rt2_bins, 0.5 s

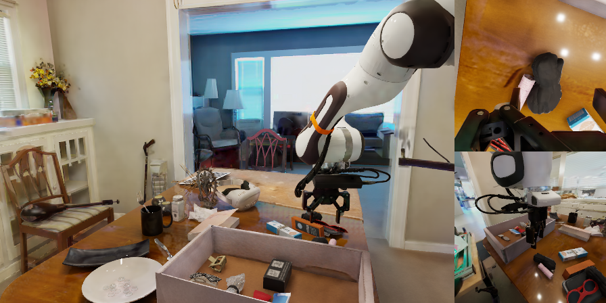R 364 -417 125, -1 0 -100, 91 41 -1, 79. Camera 197 548 539, 47 -86 -19, -88 -48 -1

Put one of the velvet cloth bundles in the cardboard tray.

0 132 125 92 128 128 128 27
